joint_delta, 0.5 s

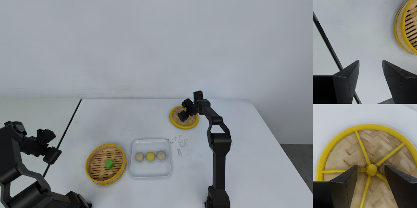R joints -1 133 107 -35 -19 -32, 556 -252 47, 45 33 -83, 59 -81 0, 42. L joints 43 85 79 -79 12 68, 217 462 174, 20 -10 -98, -42 -91 1, 36. Camera -83 -51 836, 68 0 -73, -1 -100 -1

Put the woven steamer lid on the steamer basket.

R499500500502499504458 L500500500500500500499
